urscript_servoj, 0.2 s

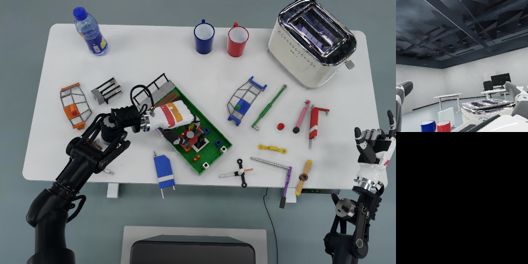R joints 1 -13 102 78 -39 -4 12, 463 -467 256, 78 35 52, 48 -86 -15, 105, tips -6 68 201, -8 195 210, -16 119 145, -37 123 145, -55 128 144. L joints -54 15 -40 -59 117 -24 -31, 443 25 132, -32 -40 -86, 67 -74 10, 21, tips -16 123 184, -11 172 184, 1 134 131, 21 141 129, 39 150 128. Camera 182 -12 1023, 29 1 -96, 4 -100 0
servoj([0.0152, -0.2344, 1.7774, 1.3683, -0.6765, -0.0684, 0.2083]) # right
rq_move(0) # right
set_thumb([-0.006, 0.068, 0.201]) # right
set_index([-0.008, 0.195, 0.210]) # right
set_middle([-0.016, 0.119, 0.145]) # right
set_ring([-0.037, 0.123, 0.145]) # right
set_little([-0.055, 0.128, 0.144]) # right
servoj([-0.9421, 0.2680, -0.6924, -1.0259, 2.0483, -0.4232, -0.5350]) # left
rq_move(199) # left
set_thumb([-0.016, 0.123, 0.184]) # left
set_index([-0.011, 0.172, 0.184]) # left
set_middle([0.001, 0.134, 0.131]) # left
set_ring([0.021, 0.141, 0.129]) # left
set_little([0.039, 0.150, 0.128]) # left

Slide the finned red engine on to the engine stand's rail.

rq_move(2) # right
servoj([-0.9359, 0.2654, -0.6963, -1.0255, 2.0437, -0.4259, -0.5221]) # left
rq_move(255) # left
